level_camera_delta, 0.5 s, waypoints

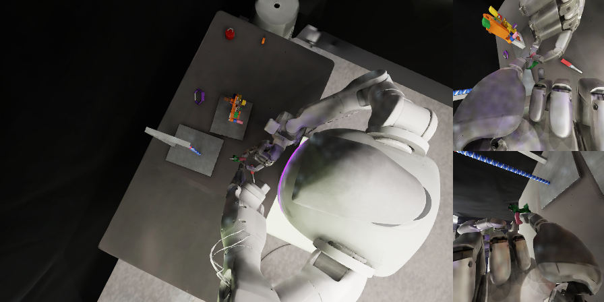R 67 935 56, -99 5 -14, -9 52 85, 11, tips -47 -78 195, -45 -94 194, -29 -70 100, -9 -76 95, 8 -85 85. L 59 916 23, 30 57 77, -8 82 -57, 22, tips -45 81 193, -43 110 192, -23 78 97, -4 79 90, 17 85 83. Camera 1089, 0 100 9, 100 0 0

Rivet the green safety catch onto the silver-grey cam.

R515496526499506496489 L500500500500500500503t500501500i500499500m500500500
